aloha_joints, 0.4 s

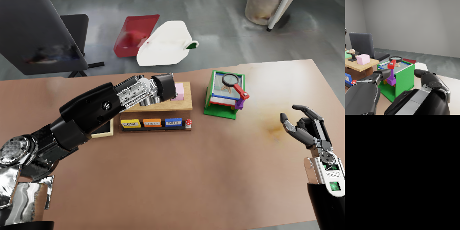R joints 3 -35 -23 -115 -36 18 -10, 343 -402 204, 91 42 0, 42 -91 0, 43, tips 15 17 150, 1 80 147, -6 34 78, -21 38 75, -39 42 75. L joints -102 29 -66 -68 -48 -20 -42, 455 -18 189, 52 10 -85, 23 -97 3, 21, tips -46 22 139, -33 67 135, -20 31 71, -5 35 68, 12 40 69. Camera 134 -23 667, 46 -6 -89, -12 -99 0
[-1.787, 0.505, -1.155, -1.187, -0.831, -0.348, -0.728, 0.22, -0.046, 0.022, 0.139, -0.033, 0.067, 0.135, -0.020, 0.031, 0.071, -0.005, 0.035, 0.068, 0.012, 0.040, 0.069, 0.059, -0.619, -0.405, -2.015, -0.633, 0.306, -0.181, 0.45, 0.015, 0.017, 0.150, 0.001, 0.080, 0.147, -0.006, 0.034, 0.078, -0.021, 0.038, 0.075, -0.039, 0.042, 0.075]

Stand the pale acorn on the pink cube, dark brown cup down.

[-1.967, 0.063, -1.175, -0.458, -0.926, -0.390, -0.615, 0.00, -0.046, 0.022, 0.139, -0.033, 0.067, 0.135, -0.020, 0.031, 0.071, -0.005, 0.035, 0.068, 0.012, 0.040, 0.069, 0.060, -0.619, -0.405, -2.015, -0.633, 0.306, -0.181, 0.52, 0.015, 0.018, 0.150, 0.001, 0.080, 0.146, -0.006, 0.034, 0.079, -0.021, 0.038, 0.075, -0.039, 0.042, 0.075]
